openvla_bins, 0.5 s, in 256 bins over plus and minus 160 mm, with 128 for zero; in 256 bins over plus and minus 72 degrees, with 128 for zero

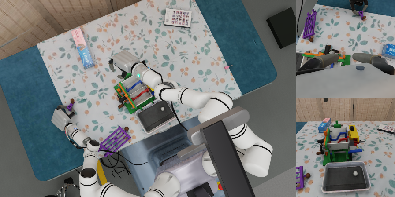R -142 -111 1135, -44 51 74, -64 -75 14, 24, tips -11 73 129, -10 122 136, -17 87 81, -34 86 77, -53 91 74. L -418 51 1368, 23 -49 84, -93 -37 3, 21, tips -5 72 133, -4 118 140, 7 85 85, 25 87 81, 44 93 78. Camera 1385, 0 -11 -99

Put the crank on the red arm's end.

108 153 164 128 128 128 80 128 128 128 128 128 128 128 128 128 128 128 128 128 128 128 141 120 93 126 128 132 3 128 128 128 128 128 128 128 128 128 128 128 128 128 128 128
